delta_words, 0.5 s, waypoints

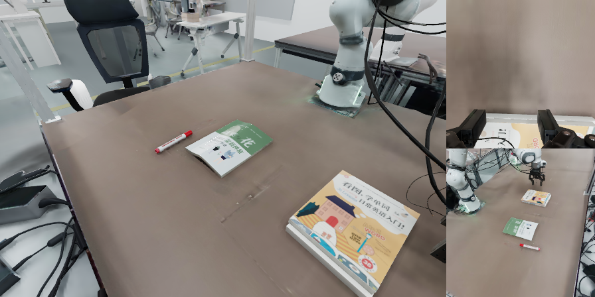R 388 356 176, -1 100 -2, -74 -2 -68, 64. Camera 431, 0 64 77, 100 0 0

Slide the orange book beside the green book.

R left 7 down 37 away 3 tipaway 1 tipright 1 close 1
